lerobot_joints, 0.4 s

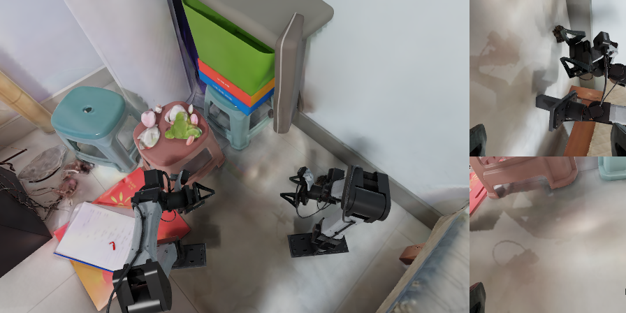R joints -23 95 17 -1 -66 -58, 225 -190 129, 43 81 -40, 76 -57 -32, 98. L joints 7 59 34 -56 60 -8, 172 133 257, 18 -85 -50, 6 -50 87, 86. Camera -105 41 1089, 45 -3 -89, -9 -100 -2
{"right_j1.pos": -23.5, "right_j2.pos": 95.3, "right_j3.pos": 16.9, "right_j4.pos": -1.1, "right_j5.pos": -65.8, "right_j6.pos": -58.3, "right_grip.pos": 99, "left_j1.pos": 6.6, "left_j2.pos": 58.6, "left_j3.pos": 34.1, "left_j4.pos": -56.0, "left_j5.pos": 59.7, "left_j6.pos": -8.4, "left_grip.pos": 88}

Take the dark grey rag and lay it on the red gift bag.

{"right_j1.pos": -46.0, "right_j2.pos": 95.7, "right_j3.pos": 27.8, "right_j4.pos": -24.5, "right_j5.pos": -54.7, "right_j6.pos": -83.1, "right_grip.pos": 100, "left_j1.pos": 6.6, "left_j2.pos": 58.6, "left_j3.pos": 34.1, "left_j4.pos": -56.0, "left_j5.pos": 59.7, "left_j6.pos": -8.4, "left_grip.pos": 87}
